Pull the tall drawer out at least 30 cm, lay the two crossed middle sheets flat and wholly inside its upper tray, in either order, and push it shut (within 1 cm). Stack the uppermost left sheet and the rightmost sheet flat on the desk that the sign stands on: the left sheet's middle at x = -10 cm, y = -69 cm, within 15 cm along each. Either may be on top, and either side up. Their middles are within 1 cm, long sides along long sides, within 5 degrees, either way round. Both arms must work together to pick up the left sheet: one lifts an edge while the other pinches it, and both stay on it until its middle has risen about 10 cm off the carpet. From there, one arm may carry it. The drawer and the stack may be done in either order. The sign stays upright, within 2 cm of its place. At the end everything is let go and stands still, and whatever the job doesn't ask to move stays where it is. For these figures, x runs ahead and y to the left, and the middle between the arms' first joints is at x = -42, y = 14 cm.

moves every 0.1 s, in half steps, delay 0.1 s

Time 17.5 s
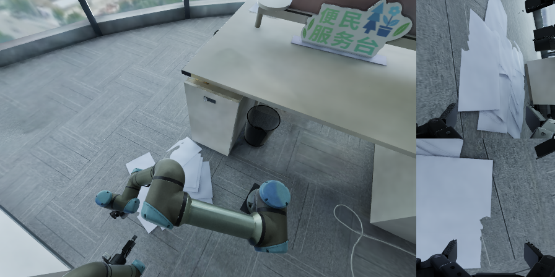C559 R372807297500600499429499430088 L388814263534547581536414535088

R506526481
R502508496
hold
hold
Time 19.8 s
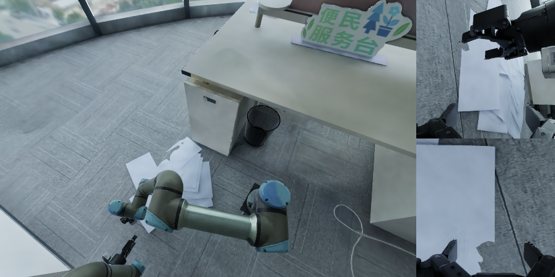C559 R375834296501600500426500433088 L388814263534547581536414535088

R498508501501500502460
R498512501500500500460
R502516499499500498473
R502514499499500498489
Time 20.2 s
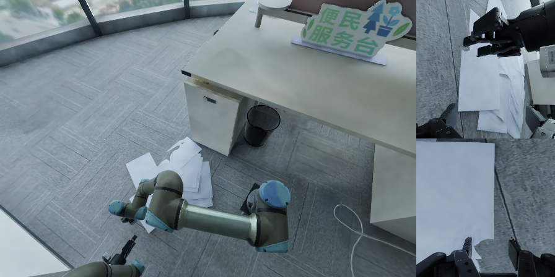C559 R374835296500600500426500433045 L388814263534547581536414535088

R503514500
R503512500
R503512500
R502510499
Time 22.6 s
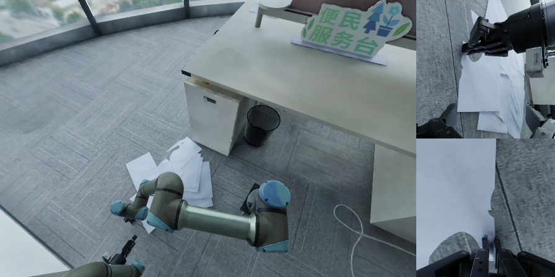C559 R374840297500600500426500433009 L388814263534547581536414535088

hold
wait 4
R503490500 L501502504500500500460
R504478502 L503504508500500500460
R505466504 L504506512500500500460
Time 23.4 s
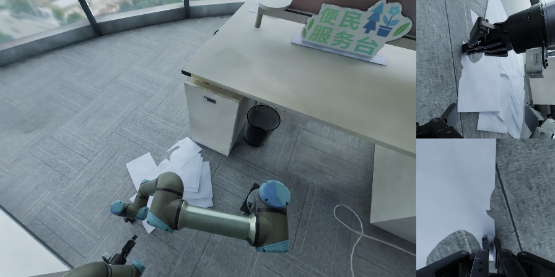C559 R375839296501600500426500433009 L388814264534547581536414535069

R498458507 L506508511500502500476
R496456508 L506508511500502500493
R498458507 L506508511
R496460505 L506508511
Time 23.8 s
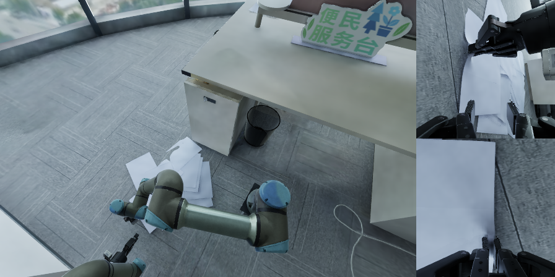C559 R376833297501600500426501433009 L389815266535547581536414535045

R496462505 L504508509
R495460506 L504508509
R498458507 L506508511500502500500
R496458505 L506508511
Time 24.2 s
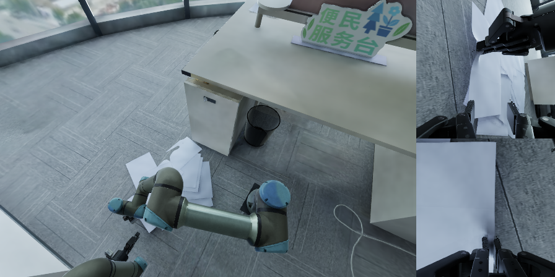C559 R376828298501600500426500433009 L390816268535547581536414535045

R499458506 L506508511
R496458505 L506506511
R499460506 L506506511
R495474504 L508508514499502498500
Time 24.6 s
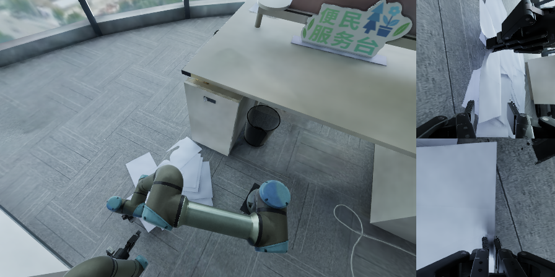C559 R377822298501600500426500433009 L391817270536547581537414534045

R495484504 L508512517
R494492502 L510514520
R494492502 L509512516
R494492502 L508510514
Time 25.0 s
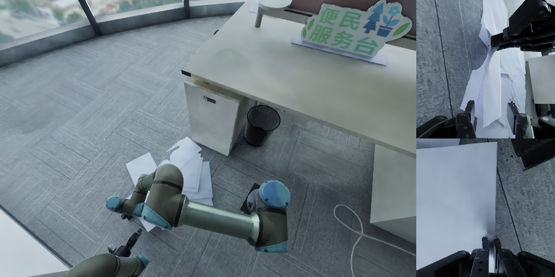C559 R377821299501600500426500433009 L392819273537547580536413534045

R494492502 L507510512
R496494501 L507510512
R496496501 L507510512
L506508511
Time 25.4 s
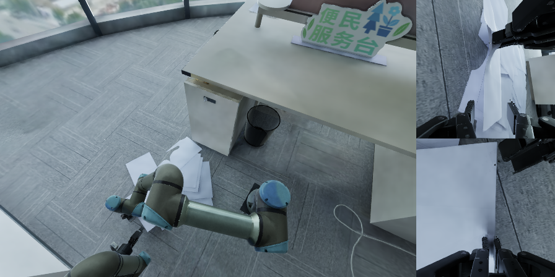C559 R377820299500600500426500433009 L393820275537547580536413534045

L504508509
L505506506
L504506505
L504506505
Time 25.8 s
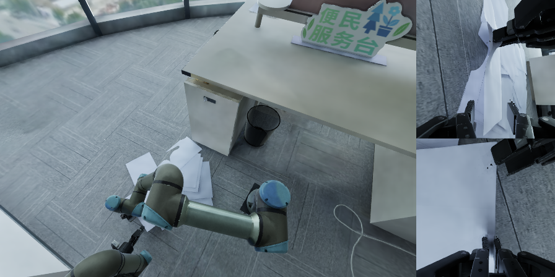C559 R376820299500600500426500433009 L394821277537547580536413534045

L504506505
L504506505
L504504505
L504504505
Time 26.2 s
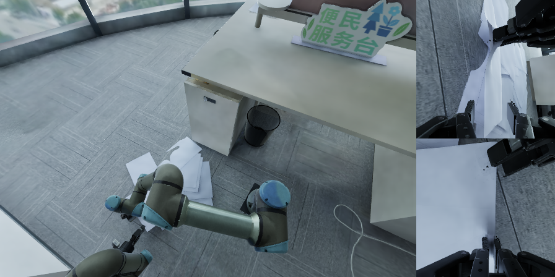C559 R376820299500600500426500433009 L394822278537547580536413534045

L504504505
L502506503
L502504503
L502504503
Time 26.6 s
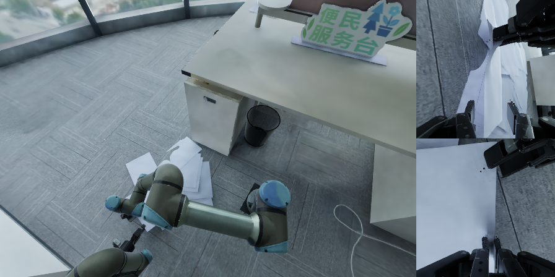C559 R376820299500600500426500433009 L395822279537547580536413534045

L504504505
L502506503
L502504503
L502504503
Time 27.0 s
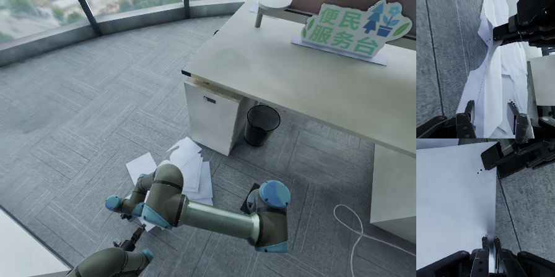C559 R376820299500600500426500433009 L395823280537547580536413534045

L504504505
L502504503500502500460
L500502500500502500460
L499502498500500500460
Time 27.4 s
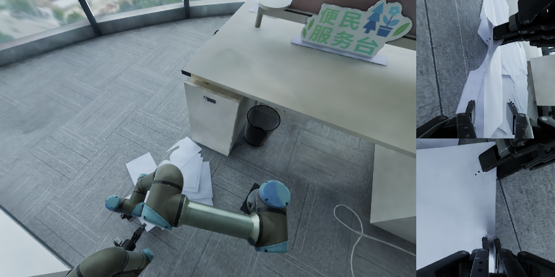C559 R376820299500600500426500433009 L396824280537547580537413534027

L497498500501500502473
L498498501501500502490
L500502500500500500491
L500500500500500500491
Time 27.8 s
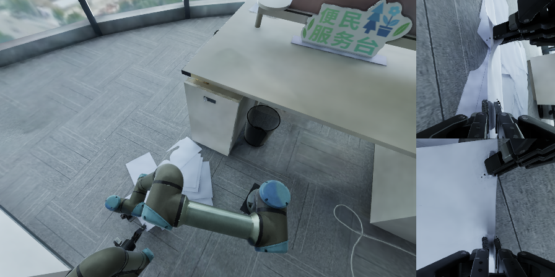C559 R376820299500600500426500433009 L395823280537547580537414534009

L500500500500500500491
hold
hold
hold
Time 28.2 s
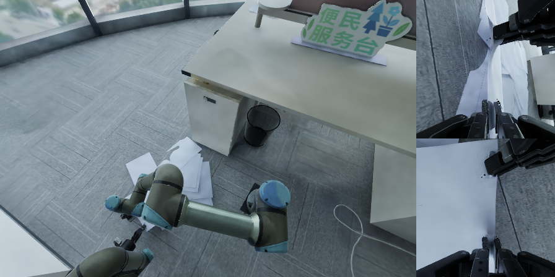C559 R376820299500600500426500433009 L395823280537547580537414534009

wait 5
R504488502 L501488502497500502491
R506478505 L505478504495500506491
R508466507 L508468507492500509491
R504468509 L506470508493500510491
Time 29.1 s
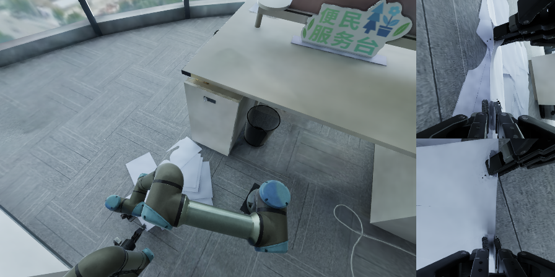C559 R377817299500600500426500433009 L396820280536550579539416536009

R506468508 L506470508493500510491
R506468508 L506470508491500512491
R506464508 L506468508491500512491
R503466508 L504470509493500510491
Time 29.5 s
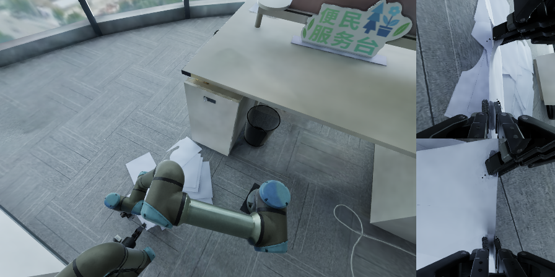C559 R379812300500600500426500433009 L397815282532557576544420541009

R506468508 L506470508493500510491
R506468508 L506470508492500509491
R506466508 L506468508490500510491
R504466509 L506470508492500509491
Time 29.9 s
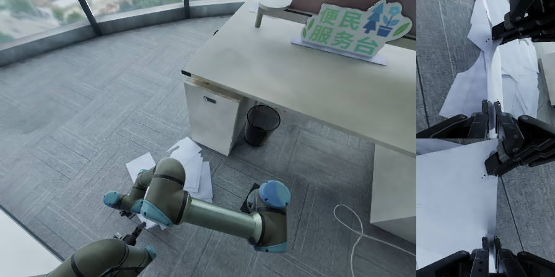C559 R380806302500600500426500433009 L398810283529562573548425545009

R506468508 L506470508493500510491
R506466508 L506470508493500510491
R506466508 L506468508491500512491
R506468508 L506470508492500509491
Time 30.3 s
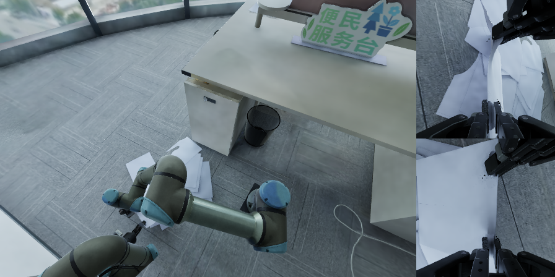C559 R381801303500600500426500433009 L400804284525568569553431549009

R506468508 L506470508492500509491
R506466508 L506470508492502509491
R506466508 L508468507491502512491
R506468508 L508470507493500510491
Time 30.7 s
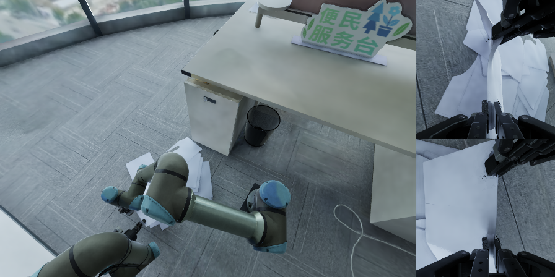C559 R382795304500600500426500433009 L401799285521573565557437552009

R506468508 L508470507493500510491
R506466508 L506470508492500509491
R506466508 L506468508492500509491
R506468508 L506470508492500509491
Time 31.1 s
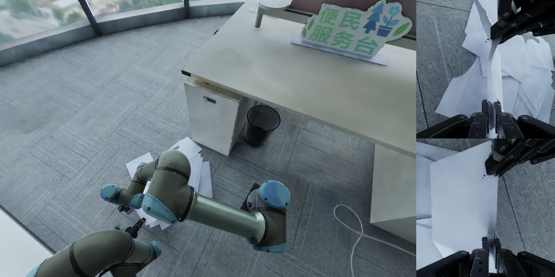C559 R383790305500600500426500433009 L402794286517577561560443556009

R504480505 L504480505495500506491
R501490502 L501492502
hold
hold
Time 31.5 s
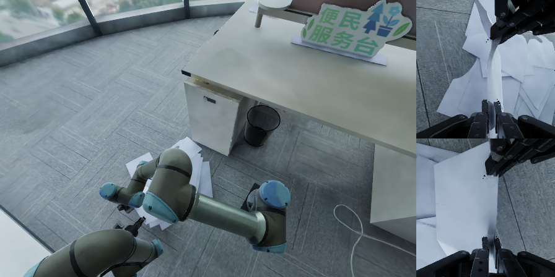C559 R384787306500600500426500433009 L402791286515579559562446557009

hold
L501500502500500500531
L501500502500500500531
L500500500500500500531
L500500500500500500518
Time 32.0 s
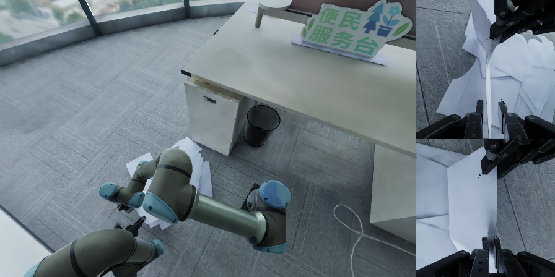C559 R384787306500600500426500433009 L402791286515579560562446557034

L500500500500500500505
hold
hold
hold
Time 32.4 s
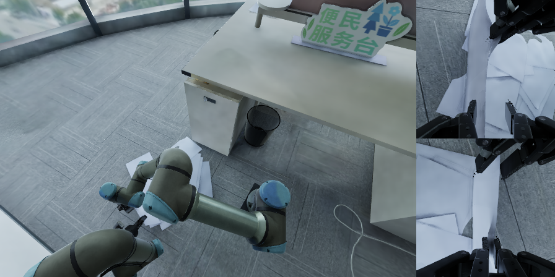C559 R384787306500600500426500433009 L402791286515579560562446557040

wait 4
R504494505 L497492492
R509488508 L495484486
R511484512 L494476482
R510486513 L496476485
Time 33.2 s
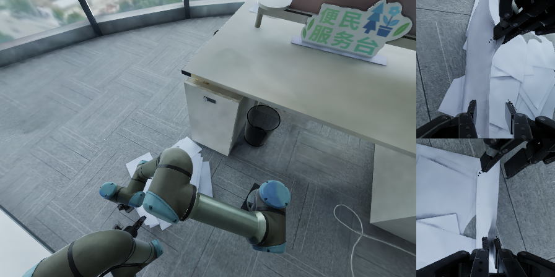C559 R385786306500600500426500433009 L402789285514579559562446557040

R508488511 L496480485
R507490510 L498482487
R507490510 L498484487
R506492508 L497484490
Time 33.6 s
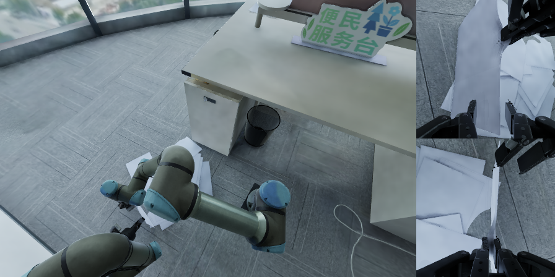C559 R386784308500600500426500433009 L401786282514579559562446557040

R505494506 L497488492
R505494506 L499494496
R506492508
R506490508
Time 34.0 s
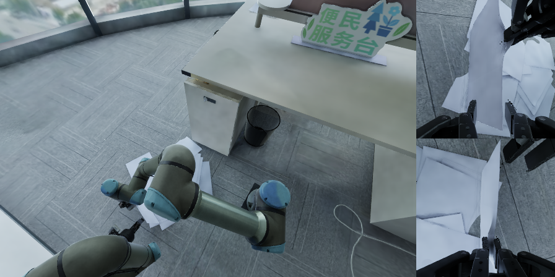C559 R388782309500600500426500433009 L401785281514579559562446557040

R506492508
R503492508
R505494506
R502494506
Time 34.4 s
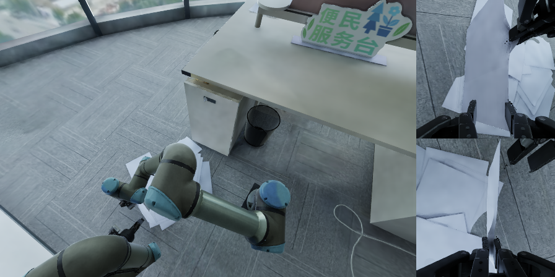C559 R388781309500600500426500433009 L401785281514579560562446557040

R505496506
R505496506
R504496505
R504496505
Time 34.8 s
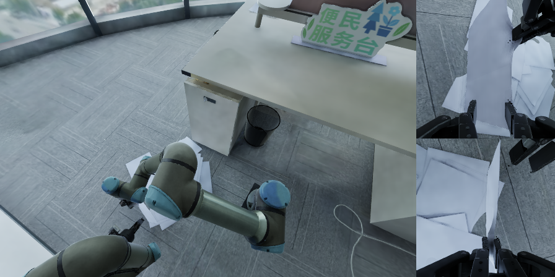C559 R389780310500600500426500433009 L401785281514579560562446557040

R502496506
R504496505
R502496506
R504496505
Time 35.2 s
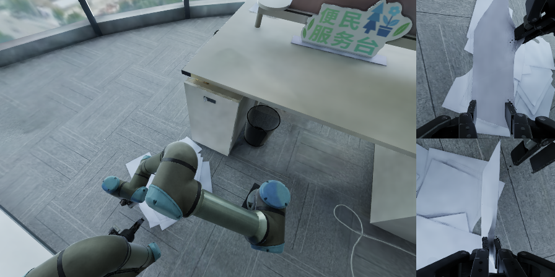C559 R390780310500600500426500433009 L401785281514579560562446557040

R502496506
R504496505
R504496505
R504496505
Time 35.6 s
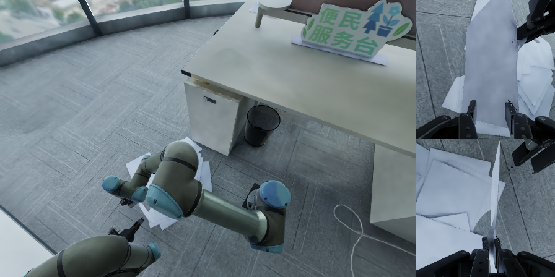C559 R390779311500600500426500433009 L401785281514579560562446557040

R501498504
hold
hold
hold
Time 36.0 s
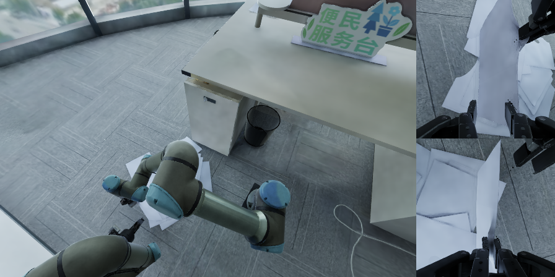C559 R390778311500600500426500433009 L401785281514579560562446557040

hold
hold
hold
R500494503
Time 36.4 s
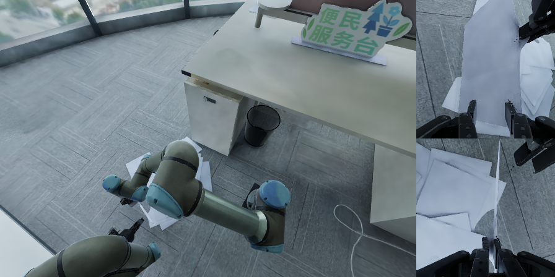C559 R390778312500600500426500433009 L401785281514579560562446557040

R498478517501508502492
R495450536503518500492
R494420559503530500492
R497394577503536500492
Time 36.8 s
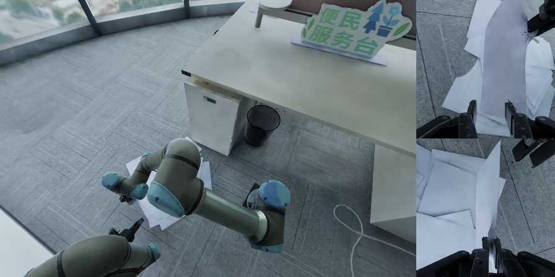C559 R390772317500600501420501440009 L401785281514579560562446557040

R502368596504546502492
R510346607505554504492
R521324619505560504492
R539308626506566505492
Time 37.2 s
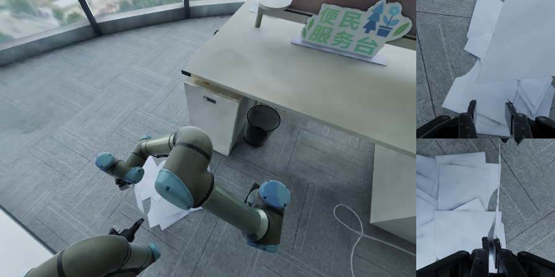C559 R392746335499600504405501467009 L401785281514579560562446557040

R557292630506572505492
R577280627506578505492
R598270621506580505492
R621266612508584507492
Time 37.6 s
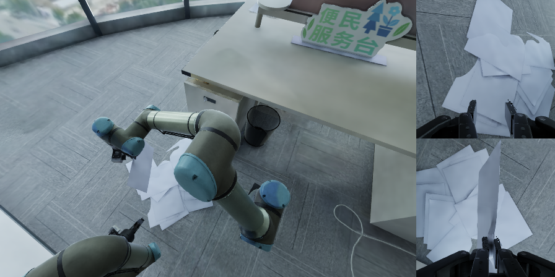C559 R404708358500600508401498514009 L401785281514579560562446557040

R640266597509586506492
R660268580509588508492
R673274558509588508492
R685284537509588508492
